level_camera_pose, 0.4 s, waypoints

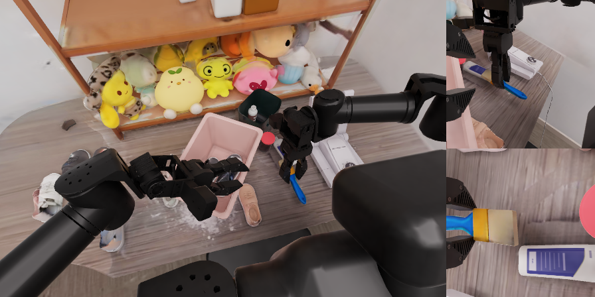R 249 709 255, 14 93 -35, 94 0 35, 37. L 46 531 195, 76 58 29, -32 72 -61, 44. Camera 781, 0 88 47, 100 0 0
R562677314514593465594500535037 L511633299576558529468572439044

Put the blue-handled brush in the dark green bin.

R557662329491599494582511556000 L511633299576558529468572439045
